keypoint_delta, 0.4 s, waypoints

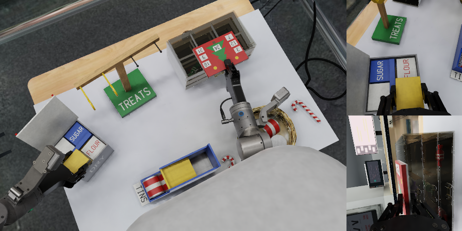R 155 904 403, -20 18 96, 4 98 -17, 14. L -250 880 122, 45 68 58, 79 0 -62, 45. Camera 1012, 0 96 27, 100 0 0

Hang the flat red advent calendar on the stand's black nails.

R500502499501507499501493501 L499512500496500505506500497
